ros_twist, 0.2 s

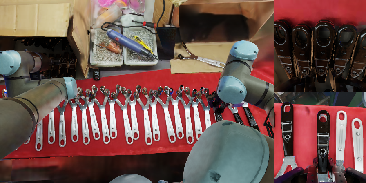R 409 -321 33, -31 -3 -95, -11 99 0, 24. L 617 385 37, 50 -10 -86, -2 99 -12, 30. Camera 147 8 892, 36 1 -93, 2 -100 0

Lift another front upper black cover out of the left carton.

right_twist: {linear: {x: 0.002, y: -0.001, z: -0.010}, angular: {x: 0.00, y: 0.00, z: 0.00}}
right_gripper: {position: 0.000}
left_twist: {linear: {x: 0.000, y: 0.000, z: -0.002}, angular: {x: 0.00, y: 0.00, z: 0.00}}
left_gripper: {position: 0.031}
